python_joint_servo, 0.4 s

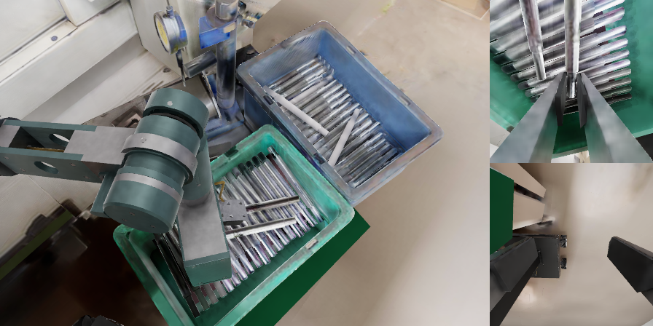R joints -70 73 100 -112 17 134 -5, 426 -415 173, -1 1 -100, 3 -100 -1, 80. L joints -127 -101 159 -83 -35 104 -27, 402 31 120, -4 -2 -100, -76 -65 5, 11. Camera 289 -81 668, 39 19 -90, 46 -89 1
right.servo_j([-1.222, 1.282, 1.742, -1.953, 0.298, 2.336, -0.088])
right.gripper.move(0.080)
left.servo_j([-2.219, -1.759, 2.783, -1.448, -0.605, 1.819, -0.463])
left.gripper.move(0.011)

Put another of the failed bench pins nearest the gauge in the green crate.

right.servo_j([-1.226, 1.278, 1.745, -1.955, 0.299, 2.335, -0.090])
left.servo_j([-2.230, -1.763, 2.776, -1.459, -0.616, 1.838, -0.468])
left.gripper.move(0.026)
